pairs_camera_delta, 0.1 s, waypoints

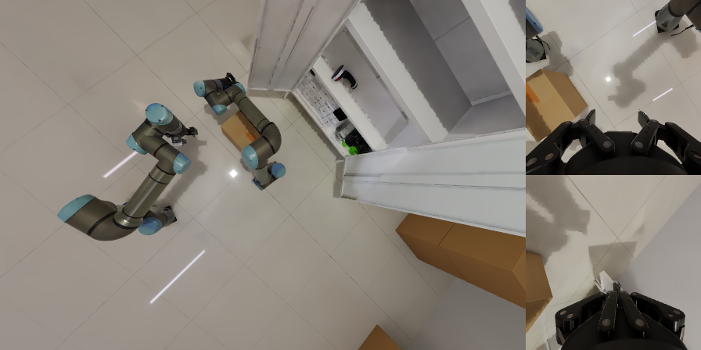R -175 -630 1005, 55 -53 65, 3 -76 -65, 0. L -437 -221 833, -19 0 98, -97 16 -19, 88. Camera 1301, 19 0 -98

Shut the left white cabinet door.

R: position x=+14 y=-25 z=+3 rotation rx=-2.3 ry=+3.2 rz=-0.1 grip=+1 | L: position x=+0 y=+0 z=-1 rotation rx=+0.0 ry=+0.0 rz=+0.4
